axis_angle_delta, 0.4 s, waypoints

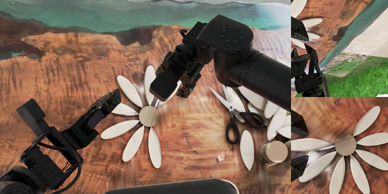R 370 -68 23, -19 17 -97, 68 74 0, 43. L 339 77 134, 66 -58 -48, 8 -58 81, 30. Camera 160 14 1187, 16 -1 -99, -7 -100 0

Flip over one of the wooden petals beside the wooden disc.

right position: -0.1 0.0 -1.8; rotation: -0.32 0.90 -0.29 0.2; gripper: 4.2
left position: 0.0 0.0 0.0; gripper: 2.9
